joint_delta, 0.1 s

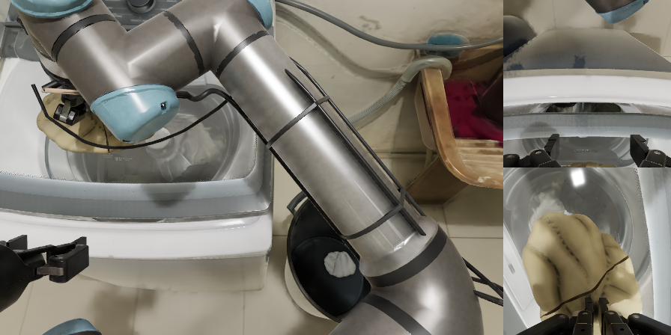R joints 131 -54 37 -94 -83 -31, 500 364 1066, 18 32 -93, -95 29 -8, 9. L joints 48 -148 114 -78 -71 -37, 260 358 1076, 48 0 -88, 1 100 1, 78. Camera 158 79 1575, 41 0 -91, 2 -100 0

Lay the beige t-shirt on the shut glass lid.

R521538498461492519494 L500500500500500500501
